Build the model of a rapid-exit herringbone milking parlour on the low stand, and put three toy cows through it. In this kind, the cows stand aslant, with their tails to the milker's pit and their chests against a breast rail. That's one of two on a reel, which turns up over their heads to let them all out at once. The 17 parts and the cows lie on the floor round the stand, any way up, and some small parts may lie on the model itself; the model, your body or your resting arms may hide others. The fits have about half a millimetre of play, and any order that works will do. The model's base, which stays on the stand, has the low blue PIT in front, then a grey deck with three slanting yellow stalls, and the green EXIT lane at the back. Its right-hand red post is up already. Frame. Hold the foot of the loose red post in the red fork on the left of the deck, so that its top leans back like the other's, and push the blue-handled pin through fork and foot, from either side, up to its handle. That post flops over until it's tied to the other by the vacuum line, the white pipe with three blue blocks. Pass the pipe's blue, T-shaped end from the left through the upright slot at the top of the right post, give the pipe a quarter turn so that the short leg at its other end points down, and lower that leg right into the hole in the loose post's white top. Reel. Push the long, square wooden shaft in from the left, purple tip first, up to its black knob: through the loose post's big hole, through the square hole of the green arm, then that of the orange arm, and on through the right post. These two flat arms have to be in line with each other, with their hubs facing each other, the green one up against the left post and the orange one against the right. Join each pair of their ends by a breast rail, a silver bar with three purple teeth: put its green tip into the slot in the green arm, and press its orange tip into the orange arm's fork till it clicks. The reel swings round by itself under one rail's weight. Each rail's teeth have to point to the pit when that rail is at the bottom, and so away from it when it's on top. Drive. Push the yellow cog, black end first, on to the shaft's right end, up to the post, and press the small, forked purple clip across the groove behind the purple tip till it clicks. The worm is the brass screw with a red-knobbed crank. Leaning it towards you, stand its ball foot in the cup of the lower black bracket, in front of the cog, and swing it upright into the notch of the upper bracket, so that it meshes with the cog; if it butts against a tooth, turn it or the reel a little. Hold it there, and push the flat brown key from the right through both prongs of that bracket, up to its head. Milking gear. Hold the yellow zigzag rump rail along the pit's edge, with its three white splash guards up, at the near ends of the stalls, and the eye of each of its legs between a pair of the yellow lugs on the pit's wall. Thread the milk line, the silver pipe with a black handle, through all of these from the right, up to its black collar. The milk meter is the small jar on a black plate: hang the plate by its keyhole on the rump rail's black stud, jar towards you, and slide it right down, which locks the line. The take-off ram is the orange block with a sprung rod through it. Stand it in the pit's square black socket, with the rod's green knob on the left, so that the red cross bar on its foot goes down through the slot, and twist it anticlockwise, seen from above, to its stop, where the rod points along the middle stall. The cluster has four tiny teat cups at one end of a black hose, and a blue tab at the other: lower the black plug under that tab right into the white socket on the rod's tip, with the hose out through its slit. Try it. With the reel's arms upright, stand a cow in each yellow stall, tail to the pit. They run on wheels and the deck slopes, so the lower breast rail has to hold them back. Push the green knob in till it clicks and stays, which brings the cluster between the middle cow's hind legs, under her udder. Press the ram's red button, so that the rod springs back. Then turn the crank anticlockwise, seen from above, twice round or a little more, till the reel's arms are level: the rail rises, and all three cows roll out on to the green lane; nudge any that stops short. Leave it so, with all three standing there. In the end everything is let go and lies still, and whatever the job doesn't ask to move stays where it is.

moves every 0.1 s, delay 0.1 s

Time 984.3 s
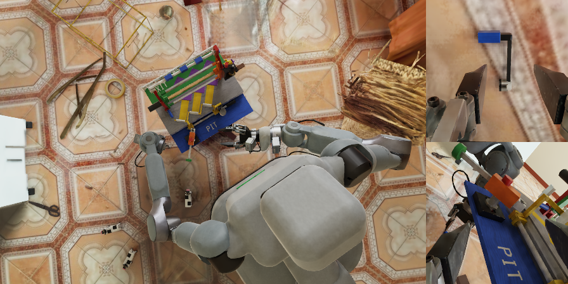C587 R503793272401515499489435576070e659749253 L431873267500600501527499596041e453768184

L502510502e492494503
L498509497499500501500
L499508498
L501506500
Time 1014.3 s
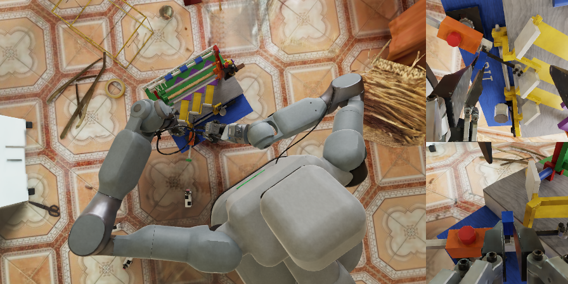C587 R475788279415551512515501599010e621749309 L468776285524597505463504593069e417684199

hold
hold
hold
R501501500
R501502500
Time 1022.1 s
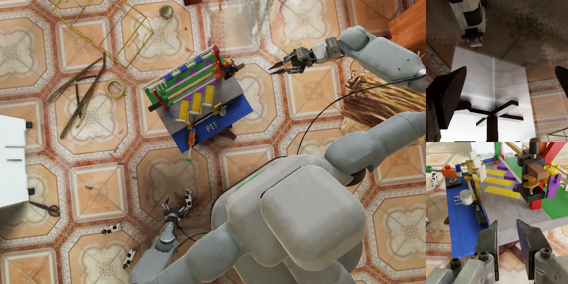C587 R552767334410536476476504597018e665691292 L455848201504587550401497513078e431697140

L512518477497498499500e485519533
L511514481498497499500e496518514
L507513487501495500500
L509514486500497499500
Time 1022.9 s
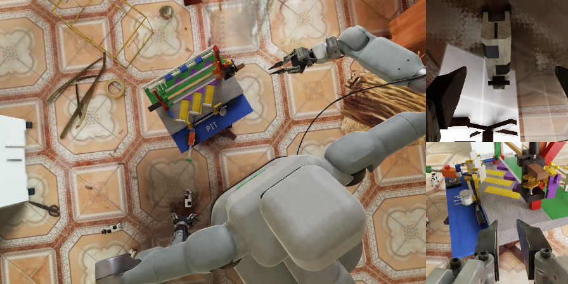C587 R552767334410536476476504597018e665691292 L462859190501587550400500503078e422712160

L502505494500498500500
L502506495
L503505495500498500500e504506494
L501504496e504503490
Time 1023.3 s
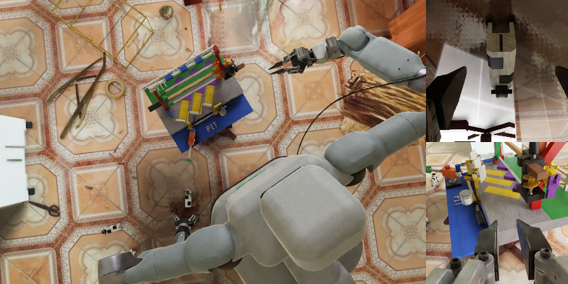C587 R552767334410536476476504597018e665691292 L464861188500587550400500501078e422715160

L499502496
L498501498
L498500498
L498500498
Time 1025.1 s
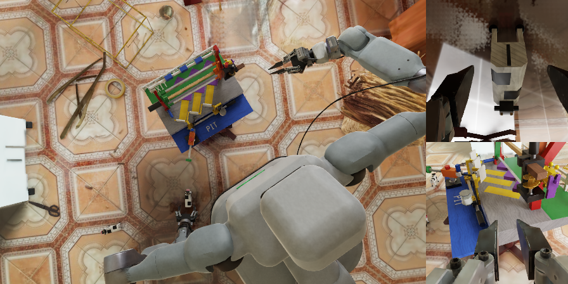C587 R552767334410536476476504597018e665691292 L465869192500587550400500500066e424722160

L500504503e503503493
L501506504e504504493
L499506504
L500504503
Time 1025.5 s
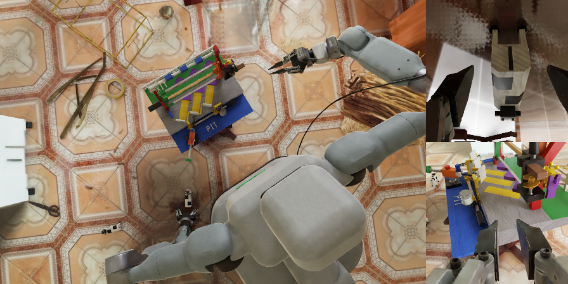C587 R552767334410536476476504597018e665691292 L465871193500587550400500500066e425723159

L502502503
L502501501
L502500501
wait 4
L500500501500500500460
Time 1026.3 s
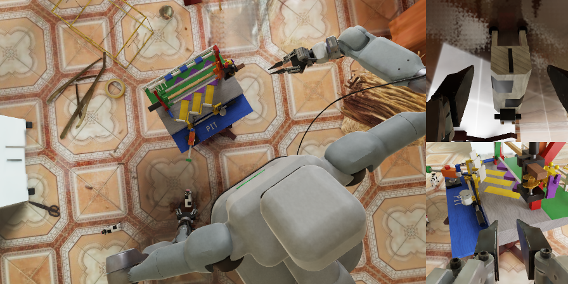C587 R552767334410536476476504597018e665691292 L465871193500587550400500500066e425724160

L500500501500500500460
L500500500500500500460
L500500500500500500464
L500500500500500500471
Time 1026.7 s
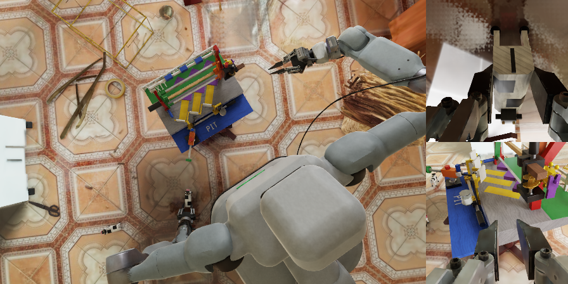C587 R552767334410536476476504597018e665691292 L465871194500587550400500500030e425724160

L500500500500500500471
L500500500500500500471
hold
hold
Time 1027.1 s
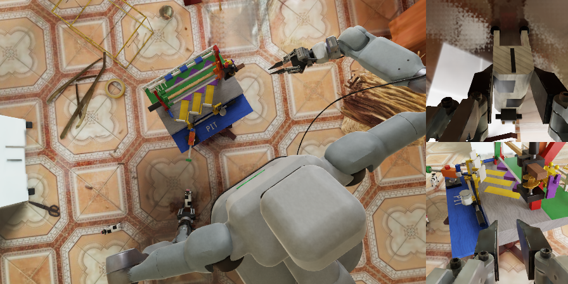C587 R552767334410536476476504597018e665691292 L465871194500587550400500500030e425724160

hold
hold
hold
hold
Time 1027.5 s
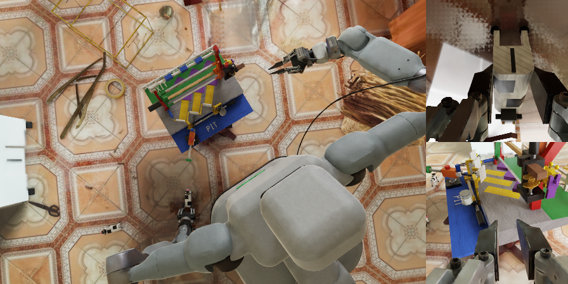C587 R552767334410536476476504597018e665691292 L465871194500587550400500500030e425724160

hold
hold
hold
hold
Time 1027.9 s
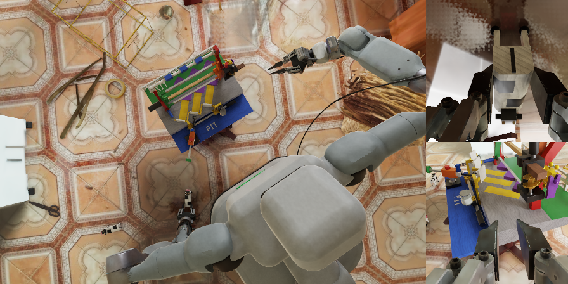C587 R552767334410536476476504597018e665691292 L465871194500587550400500500030e425724160

hold
hold
hold
hold
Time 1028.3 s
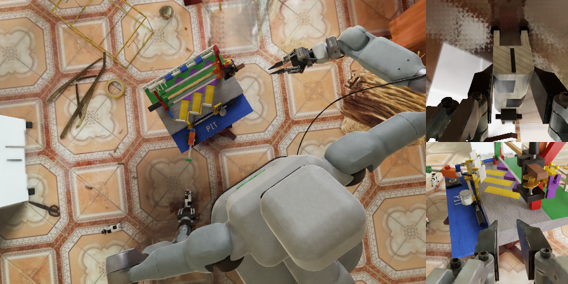C587 R552767334410536476476504597018e665691292 L465871193500587550400500500030e425724160

hold
hold
hold
hold
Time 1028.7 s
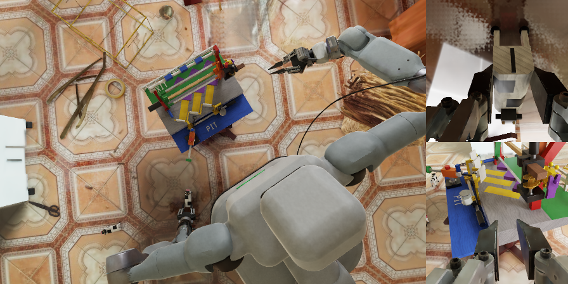C587 R552767334410536476476504597018e665691292 L465871193500587550400500500030e425724160

hold
hold
hold
hold
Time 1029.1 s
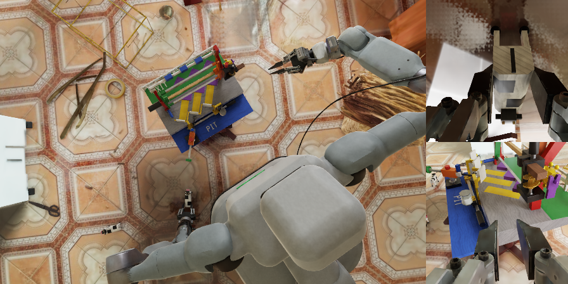C587 R552767334410536476476504597018e665691292 L465871193500587550400500500030e425724160

hold
hold
hold
hold
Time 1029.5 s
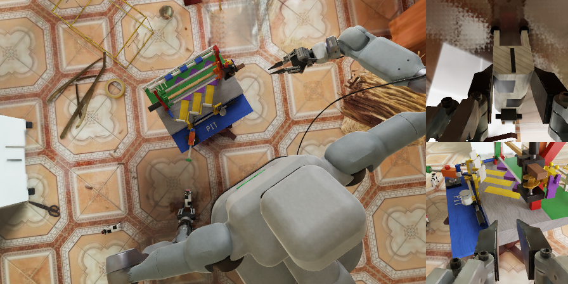C587 R552767334410536476476504597018e665691292 L465871193500587550400500500030e425724160

hold
hold
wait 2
L500482500
L499463500
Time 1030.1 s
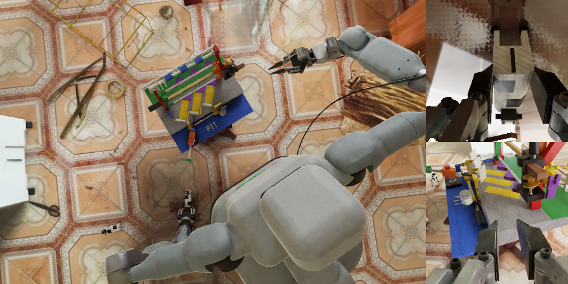C587 R552767334410536476476504597018e665691292 L465870194501587550400500501030e425722158

L492456512500500498490
L488458528500502496490
L480459542501502497490
L477459544501502497490
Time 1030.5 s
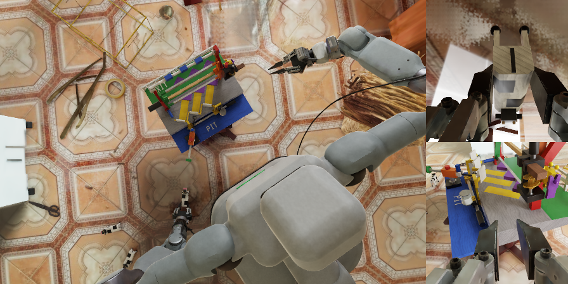C587 R552767334410536476476504597018e665691292 L462854198505588548400504503030e427705147

L478458545501502497490
L477458544501502497490
L480457544501502496490
L479456542501502497490
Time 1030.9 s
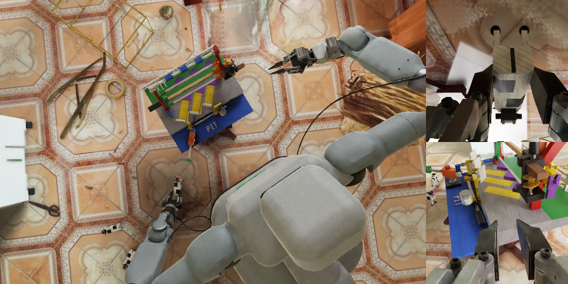C587 R552767334410536476476504597018e665691292 L454839214512588546401510507030e434693135

L481454541501502497490
L482454539501502497490
L485452538501502498490e504495496
L488451536501501498490e502496498
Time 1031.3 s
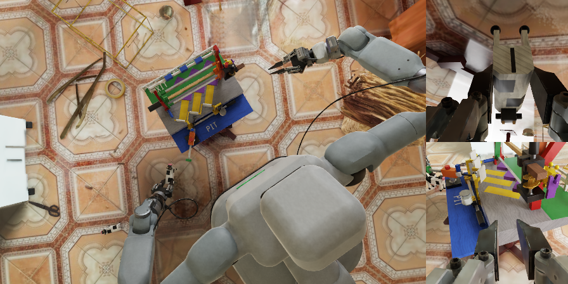C587 R552767334410536476476504597018e665691292 L447821230519587545402516510030e438691130

L496450530501501497490
L499448527501500497490
L508446522501499498490
L517445516502498498490
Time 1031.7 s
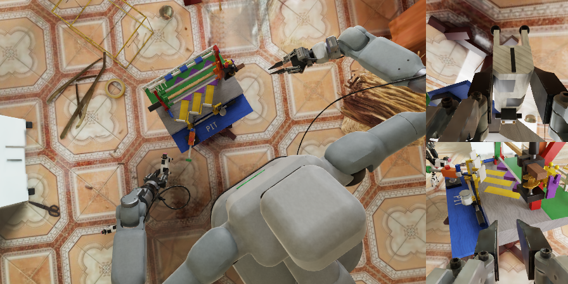C587 R552767334410536476476504597018e665691292 L447800241523586545403521509030e440690128

L525449516
L528452520502499500490e503495498
L531456527e491492510
L532463528
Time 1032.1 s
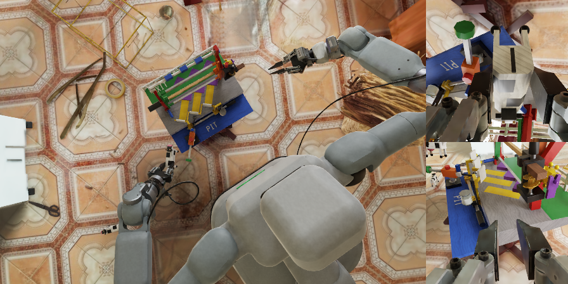C587 R552767334410536476476504597018e665691292 L456780249523585547403523506030e442689126

L529473528
L525480526499503501490e475486532
L518488517e482487525
L519488521e480495529
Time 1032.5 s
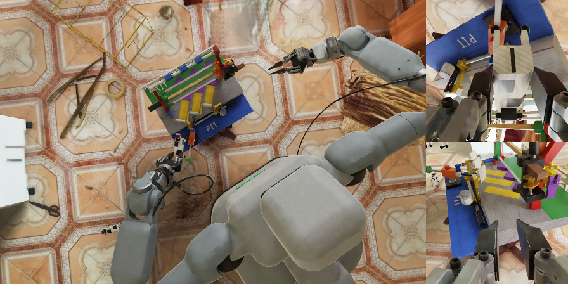C587 R552767334410536476476504597018e665691292 L465770258523585547403523507030e435683135

L522487526500502501490
L524488529500503502490e483444555
L526488533500503502490e490419570
L526493530499505503490e496433571
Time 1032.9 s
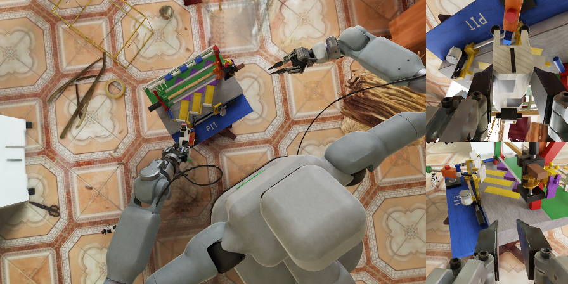C587 R552767334410536476476504597018e665691292 L472765268523585547403522508030e429671150

L519496528499503502490
L516496530500502503490
L516497531500502503490
L516500531500502503490
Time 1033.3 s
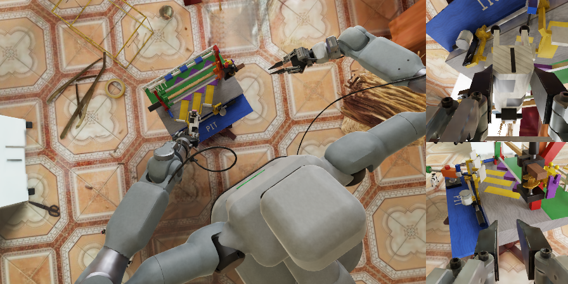C587 R552767334410536476476504597018e665691292 L481763281521586546402519511030e429651175

L514502532501502504490
L515504532502502505490
L514506532502501505490
L513509531501501505490
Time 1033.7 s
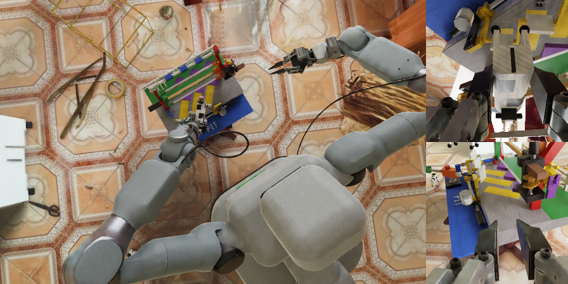C587 R552767334410536476476504597018e665691292 L487764293517587547402512513030e432645196

L512510531502501505490
L508506520502500503490
L506507515501500502490
L505508517501500503490
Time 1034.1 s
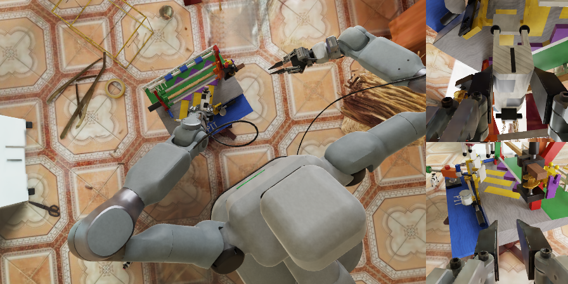C587 R552767334410536476476504597018e665691292 L490767302512587549401507513030e436644210

L506508517501500503490
L505506514501501503490
L504506511
L503505509501500501490
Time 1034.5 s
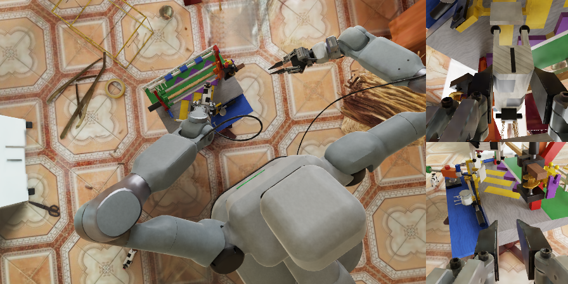C587 R552767334410536476476504597018e665691292 L492770309508586550401502513030e439645220

L503504508501500502490
L504504507e507500512
L504504507501500501490
L502504507
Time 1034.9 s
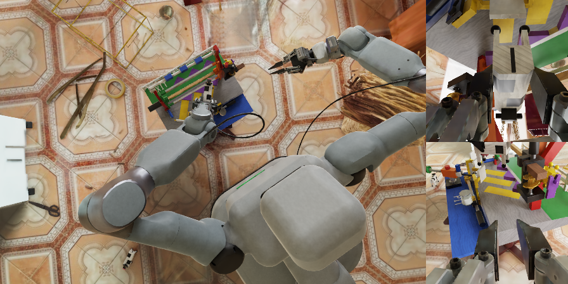C587 R552767334410536476476504597018e665691292 L492772312506586551401500513030e441645224

L502504504
L502502503
L502501502
L502500501
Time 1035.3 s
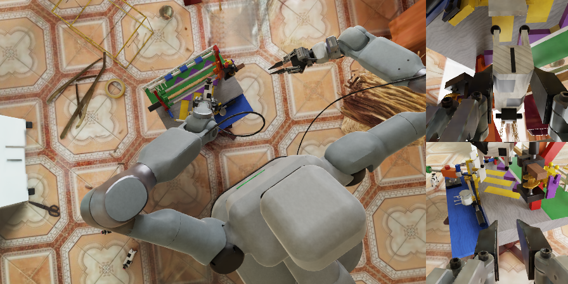C587 R552767334410536476476504597018e665691292 L493773313506586551401499512030e442646226

L502500501
L502500501
L502500501
hold
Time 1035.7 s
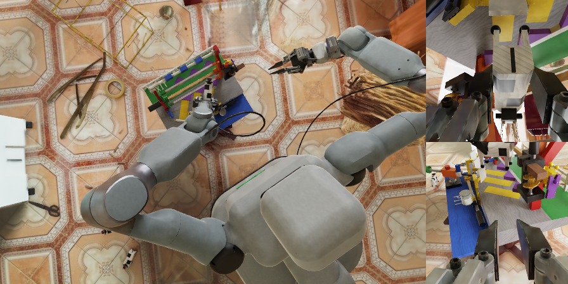C587 R552767334410536476476504597018e665691292 L493773313506586551401499512030e442646226

hold
hold
hold
hold
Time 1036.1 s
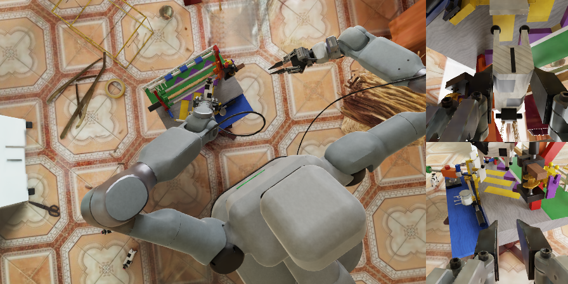C587 R552767334410536476476504597018e665691292 L493773313506586551401499512030e442646226

hold
hold
hold
hold
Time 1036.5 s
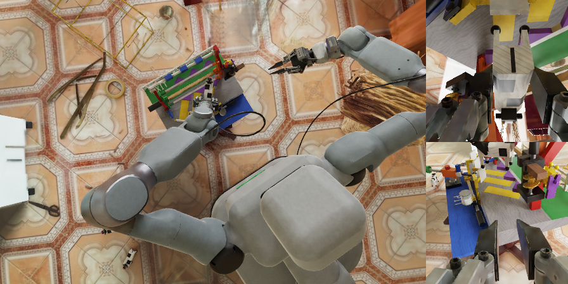C587 R552767334410536476476504597018e665691292 L493773313506586551401499513030e442646226

hold
hold
hold
hold
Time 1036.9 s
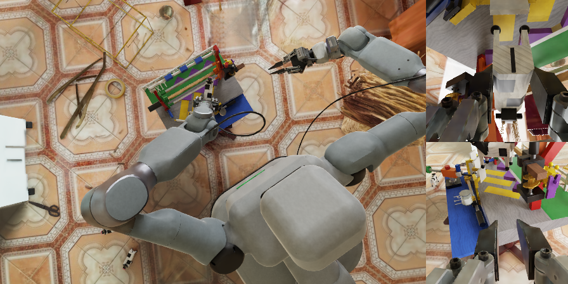C587 R552767334410536476476504597018e665691292 L493773313506586551401499513030e442646226

hold
hold
hold
hold
